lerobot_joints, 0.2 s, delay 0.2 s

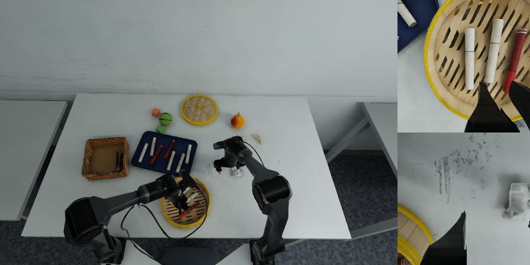R joints 19 109 -75 -1 61 7, 333 -178 66, -2 -1 -100, 24 -97 1, 83. L joints -57 92 -60 3 55 -10, 177 40 103, 9 -9 -99, -75 -66 -1, 33. Camera -103 -31 1045, 54 -1 -84, 1 -100 2
{"right_j1.pos": 19.1, "right_j2.pos": 108.7, "right_j3.pos": -75.1, "right_j4.pos": -0.5, "right_j5.pos": 61.4, "right_j6.pos": 7.4, "right_grip.pos": 83, "left_j1.pos": -56.6, "left_j2.pos": 91.7, "left_j3.pos": -60.4, "left_j4.pos": 2.7, "left_j5.pos": 55.1, "left_j6.pos": -9.7, "left_grip.pos": 33}

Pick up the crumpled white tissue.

{"right_j1.pos": 14.7, "right_j2.pos": 107.4, "right_j3.pos": -73.3, "right_j4.pos": -0.4, "right_j5.pos": 60.7, "right_j6.pos": 4.2, "right_grip.pos": 82, "left_j1.pos": -52.2, "left_j2.pos": 94.6, "left_j3.pos": -59.7, "left_j4.pos": 1.7, "left_j5.pos": 51.0, "left_j6.pos": -5.4, "left_grip.pos": 33}
